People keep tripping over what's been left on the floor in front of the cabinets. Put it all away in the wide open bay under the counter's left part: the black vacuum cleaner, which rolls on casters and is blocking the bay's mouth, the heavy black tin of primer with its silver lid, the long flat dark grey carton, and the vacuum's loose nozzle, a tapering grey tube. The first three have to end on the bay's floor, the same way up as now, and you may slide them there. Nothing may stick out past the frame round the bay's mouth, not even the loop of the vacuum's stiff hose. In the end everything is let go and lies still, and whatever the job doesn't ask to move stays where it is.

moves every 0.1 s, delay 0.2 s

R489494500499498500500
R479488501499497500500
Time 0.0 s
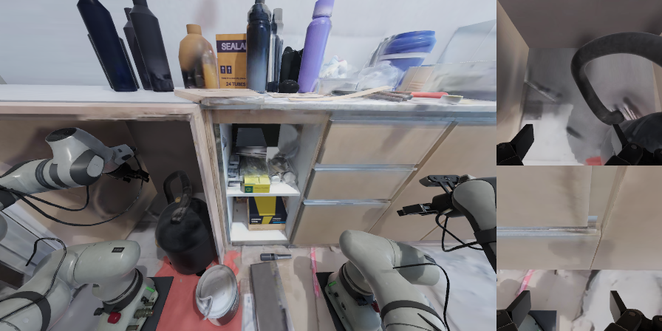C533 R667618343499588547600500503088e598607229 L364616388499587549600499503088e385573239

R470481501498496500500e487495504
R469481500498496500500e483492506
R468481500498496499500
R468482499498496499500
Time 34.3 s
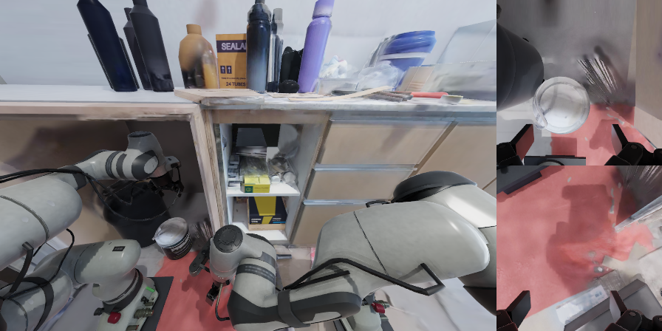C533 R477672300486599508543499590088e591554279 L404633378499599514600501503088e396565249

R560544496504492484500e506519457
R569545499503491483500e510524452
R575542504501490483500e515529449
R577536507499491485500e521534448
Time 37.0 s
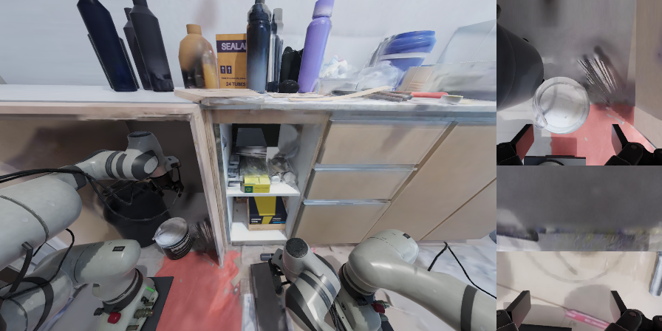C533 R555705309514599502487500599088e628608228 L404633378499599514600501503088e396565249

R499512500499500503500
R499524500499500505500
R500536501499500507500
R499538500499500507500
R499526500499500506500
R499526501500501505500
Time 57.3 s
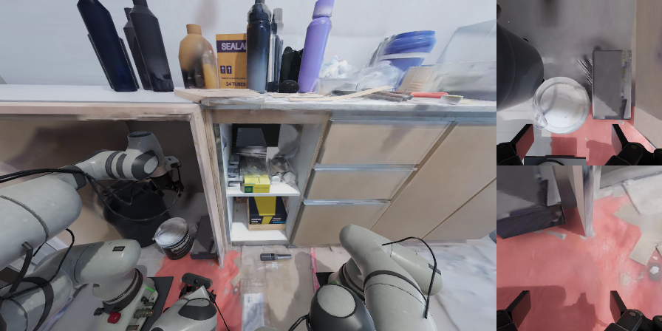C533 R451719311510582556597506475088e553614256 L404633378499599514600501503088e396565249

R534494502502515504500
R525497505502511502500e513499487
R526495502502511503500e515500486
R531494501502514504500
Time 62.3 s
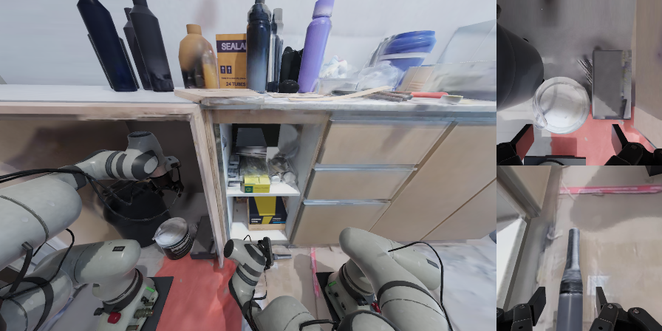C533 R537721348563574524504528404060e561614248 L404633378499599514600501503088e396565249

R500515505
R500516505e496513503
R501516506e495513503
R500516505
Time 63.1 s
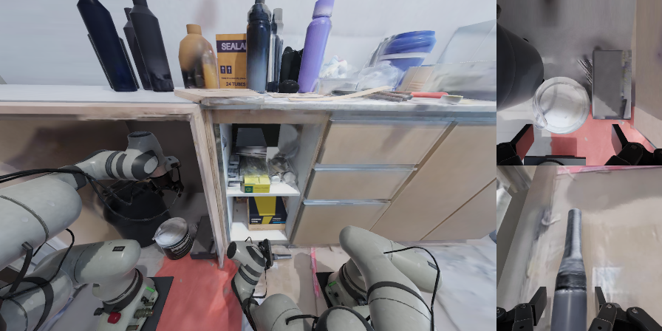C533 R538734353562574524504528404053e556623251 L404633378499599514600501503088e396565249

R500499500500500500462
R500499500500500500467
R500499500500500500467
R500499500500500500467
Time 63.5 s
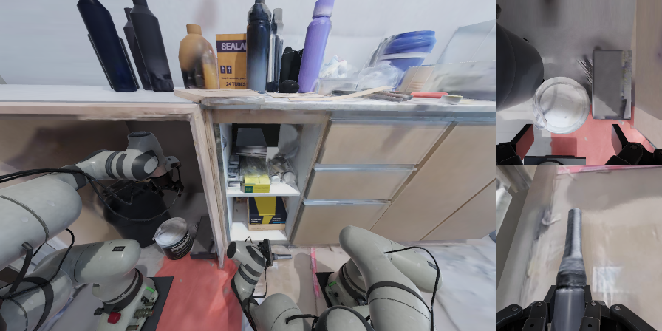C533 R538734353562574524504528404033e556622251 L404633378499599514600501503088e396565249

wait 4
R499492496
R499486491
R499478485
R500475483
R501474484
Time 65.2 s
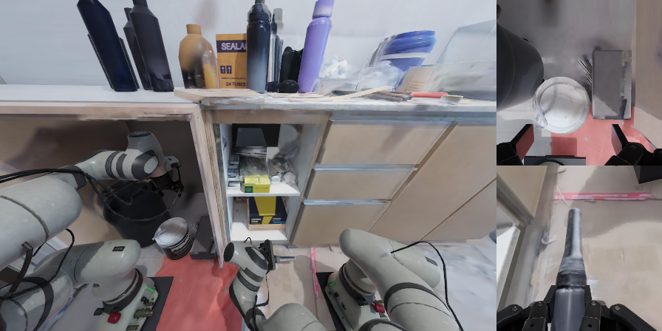C533 R537717342562574524504528404033e566611244 L404633378499599514600501503088e396565249

R483497483499494500490
R476495474499493500490
R477493472499493500490
R477494474498493500490
R486496486499496500490
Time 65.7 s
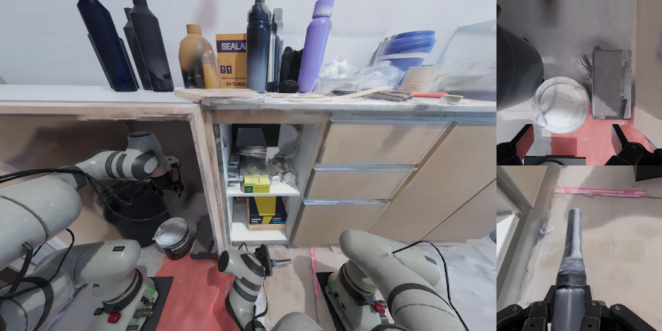C533 R530716335560575528512526404033e568610242 L404633378499599514600501503088e396565249

R486496485499496500490e504503496
R481496482499494500490
R473494472499492500490
R484496481500495499490
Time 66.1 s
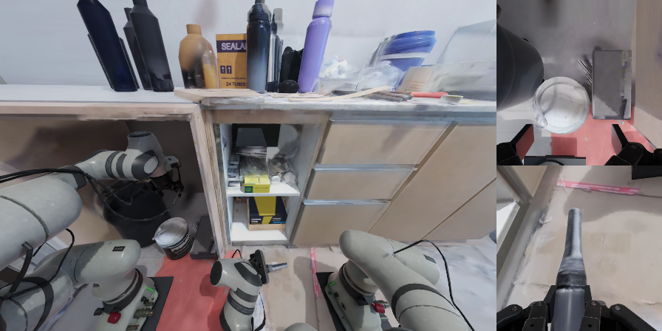C533 R523714328557576531520524405033e571609241 L404633378499599514600501503088e396565249

R486497486500496499490
R480497484499494500490
R471495474498491500490
R484496482499495499490
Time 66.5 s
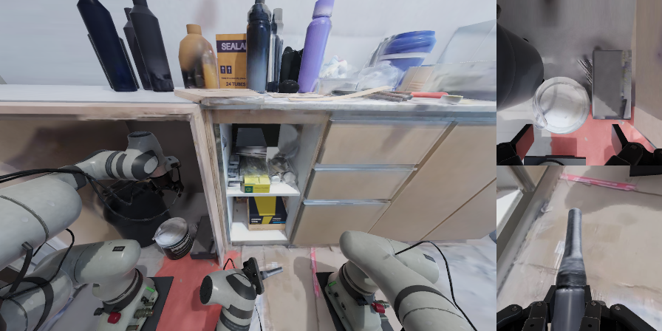C533 R515712319555576536528524407033e572609239 L404633378499599514600501503088e396565249

R484497487499494499490
R477497486498491499490
R467496477498489499490e497509500
R482498485499494499490e498509499
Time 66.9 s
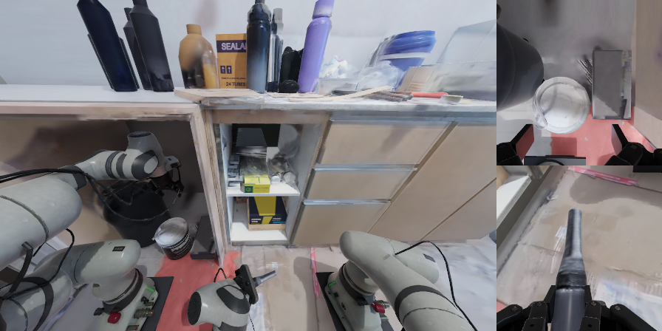C533 R506711312551576540538522410033e572610239 L404633378499599514600501503088e396565249

R481500492499492498490
R474500491498488498490
R469498486499488499490
R471499490499487498490
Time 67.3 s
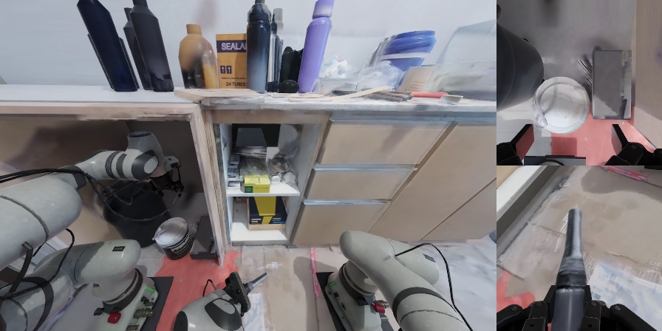C533 R497709306547576545550519416033e571612240 L404633378499599514600501503088e396565249

R469502495498484497490
R476502497498489498490
R476502497498489497490
R471501499498485496490e491512505
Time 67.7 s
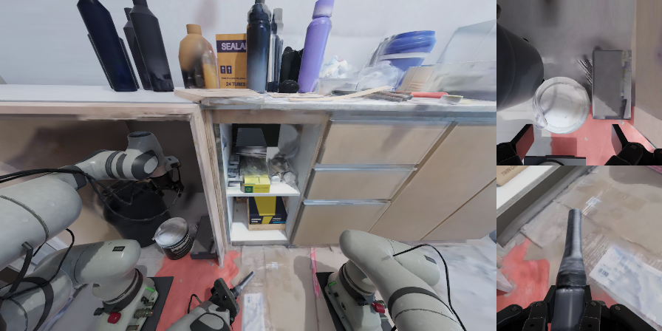C533 R484709302539577551566516427033e568614241 L404633378499599514600501503088e396565249

R462502495499482497490e489514506
R464502496498482497490
R463501496498482497490
R463500497497482497490
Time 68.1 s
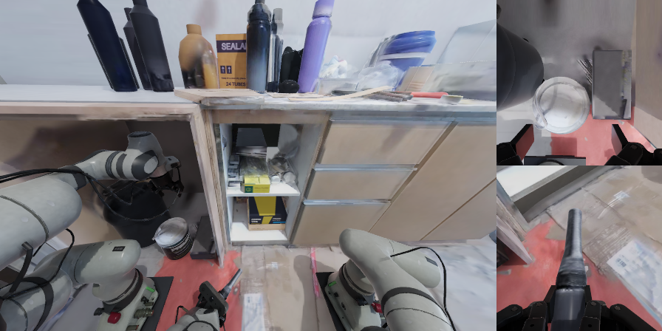C533 R472709300530576557581511443033e564618244 L404633378499599514600501503088e396565249

R463502496498482497490
R464503497498482497490
R464503500498482496490
R463503504498482496490
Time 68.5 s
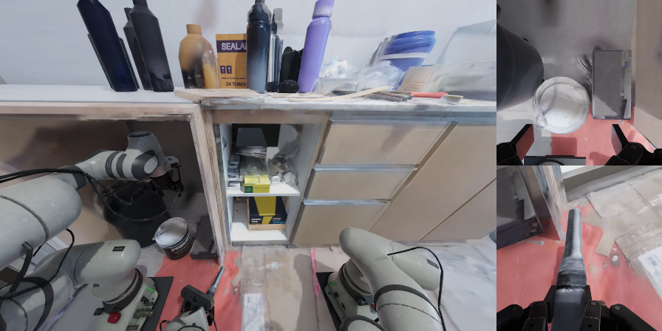C533 R457709299518577561594505466033e560619248 L404633378499599514600501503088e396565249

R477503506499490498490
R484505514499493498490
R485505521499492497490
R480505527499491497490
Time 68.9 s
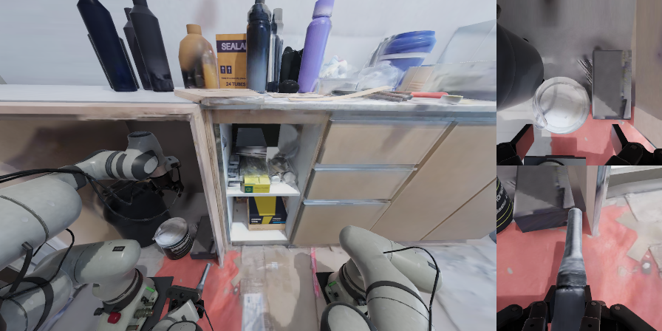C533 R445709301509578562599500485033e554621253 L404633378499599514600501503088e396565249

R485506532500494497490
R490506530500496498490
R493506529500497498490
R492506532500497498490
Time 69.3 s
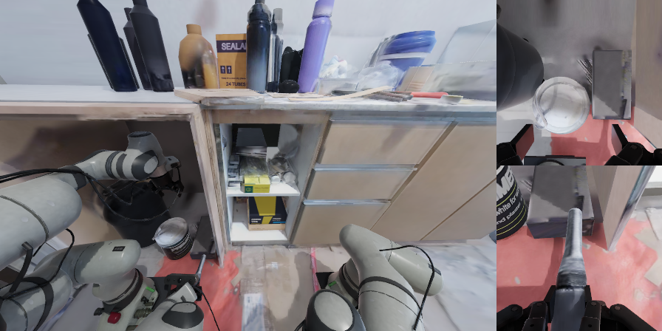C533 R439710313506578562600496495033e550623259 L404633378499599514600501503088e396565249

R492505533500498498490
R493506532500498498490
R494506532500498498490
R494506532500497499490
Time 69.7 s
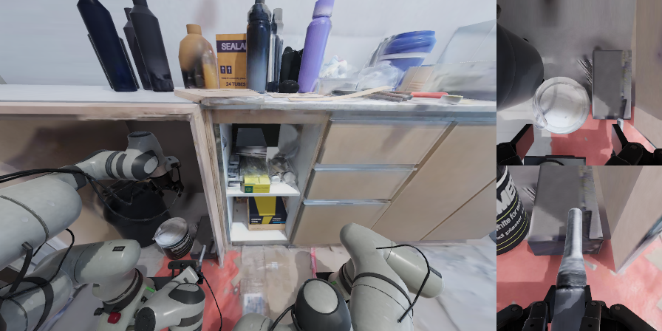C533 R437712327507578563600493497033e546624264 L404633378499599514600501503088e396565249

R495506527
R496506526500499499490
R497506526
R497507531
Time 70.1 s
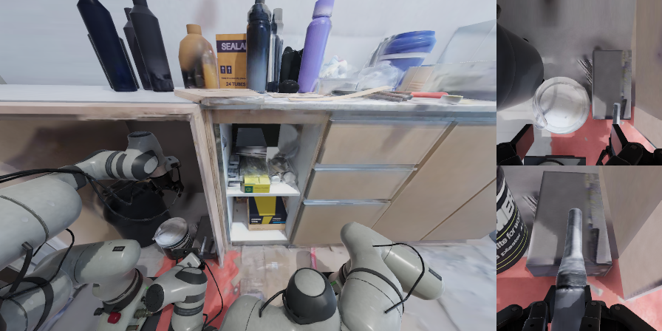C533 R435714340506577563600492500033e543626271 L404633378499599514600501503088e396565249

R497507533500498500490e492500520
R498508531e493499519
R499507530
R499506530
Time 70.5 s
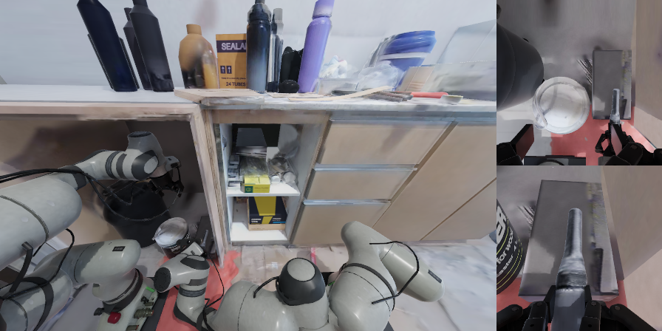C533 R434716353507577563600491500033e540627277 L404633378499599514600501503088e396565249

R497507528
R498510519
R498511511
R498512505
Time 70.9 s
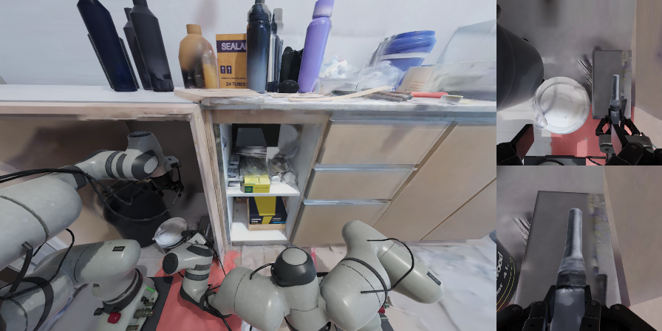C533 R434718365507577563600491501033e538628284 L404633378499599514600501503088e396565249

R498513505
R499509504e498501510
R499504501e498498507
R499499498499500500525
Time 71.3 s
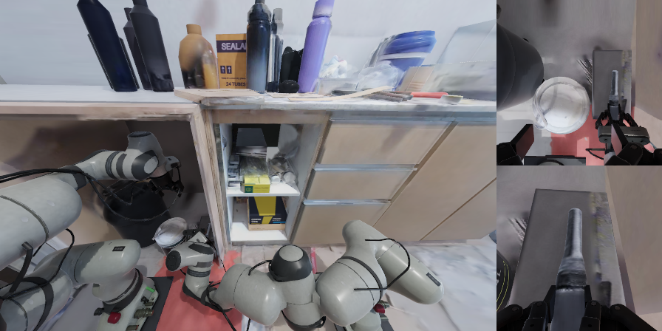C533 R434722368506577563600491501033e537631287 L404633378499599514600501503088e396565249

R500501498499500500525
R501503499500500499525
R500503499500500500518
R500503499500500500508
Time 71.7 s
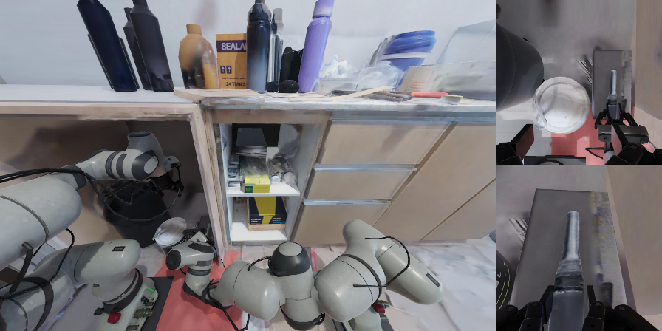C533 R434722369506577563600491501045e537630288 L404633378499599514600501503088e396565249

R500502500
R500502500
R500502500
R500502500
R500502500
R500502500
hold
R499492492
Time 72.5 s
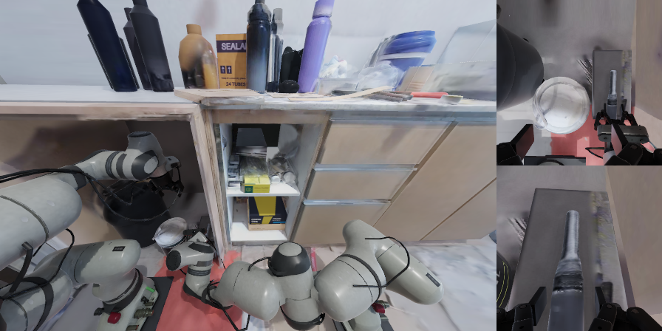C533 R434722369507577563600491501058e537630288 L404633378499599514600501503088e396565249

R498482485
R499474476
R502473475
R503479472
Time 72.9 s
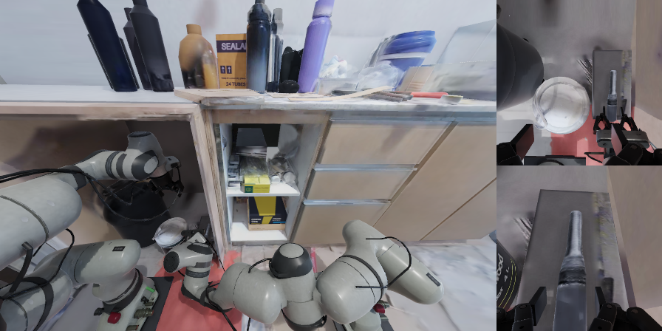C533 R433718365506577563600492501058e537628286 L404633378499599514600501503088e396565249

R504483470
R504488475501500501500
R504489475
R505490473501499501500
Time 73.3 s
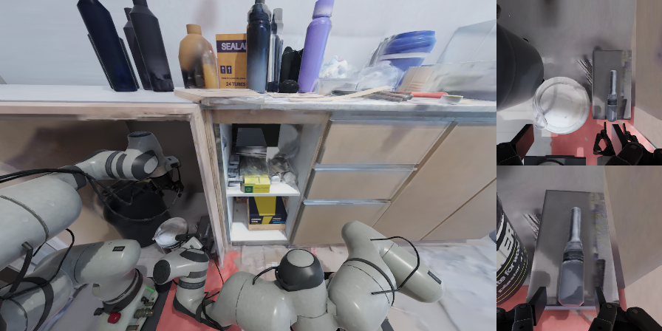C533 R433710353506577563600492501058e540622278 L404633378499599514600501503088e396565249

R504489465
R505492476
R505491479500500501509
R504489479500499502509
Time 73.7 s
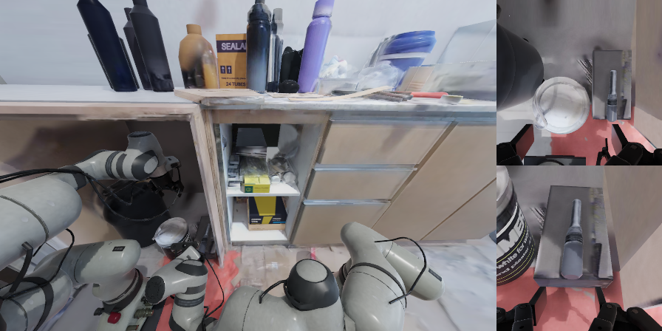C533 R434706341504577564600493503058e543618270 L404633378499599514600501503088e396565249

R505484466499499502508
R506489474
R505490482500500500514e508497489
R503491487499500500514e506498492
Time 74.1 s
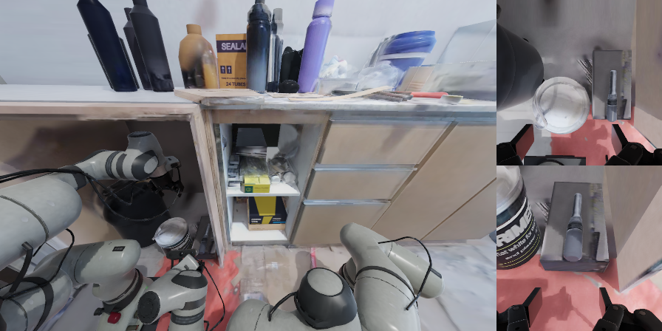C533 R435701330501577563600495504067e547615264 L404633378499599514600501503088e396565249

R503488479499499500514
R505490480499499499507
R504493487
R502496496
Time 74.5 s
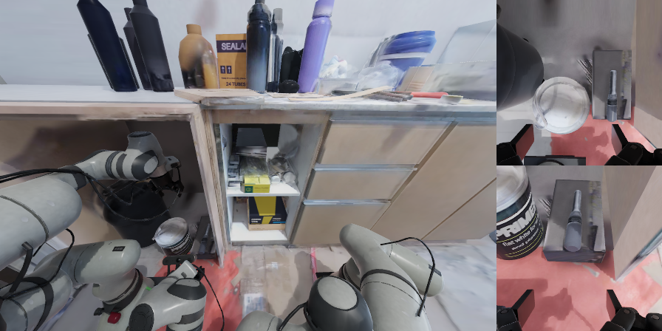C533 R436697323500578563600496505081e550613260 L404633378499599514600501503088e396565249

R502496494500500500507
R502496493500500500507
R503495492500500500505
R503495493
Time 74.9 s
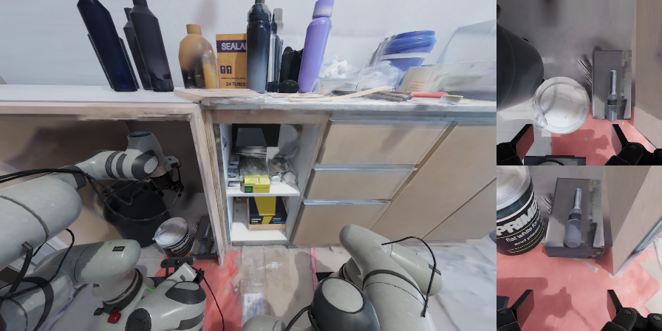C533 R436695320500578562600496506086e551611259 L404633378499599514600501503088e396565249

R503496494
R503496493
R502496495
R502498497
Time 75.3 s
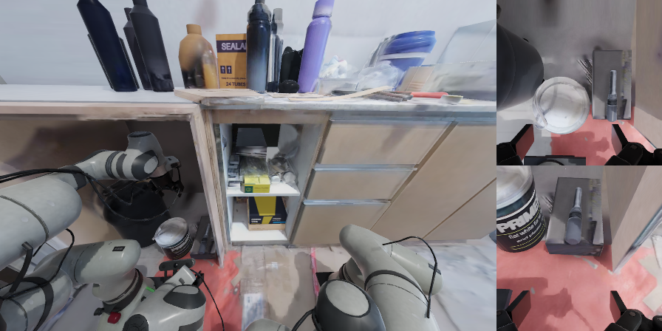C533 R436694317499579562600496506088e552611258 L404633378499599514600501503088e396565249

hold
hold
hold
hold
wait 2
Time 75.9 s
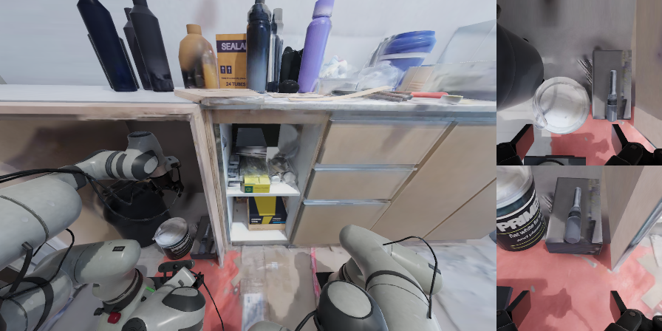C533 R437693316500578562600496506088e553610257 L404633378499599514600501503088e396565249

hold
hold
hold
hold
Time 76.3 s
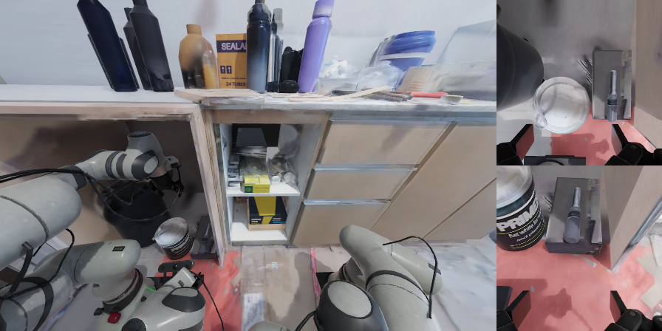C533 R437693316500578562600496506088e553610257 L404633378499599514600501503088e396565249

hold
hold
hold
hold
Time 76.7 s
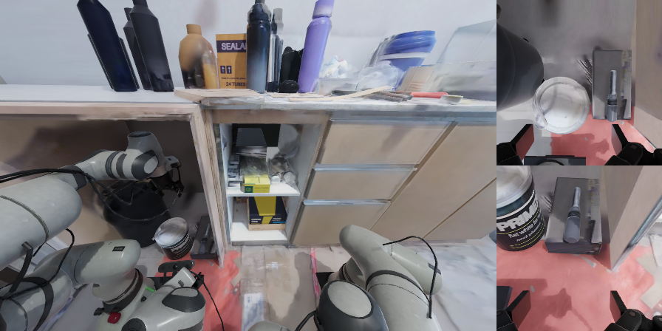C533 R437693316500578562600496506088e553610257 L404633378499599514600501503088e396565249

done
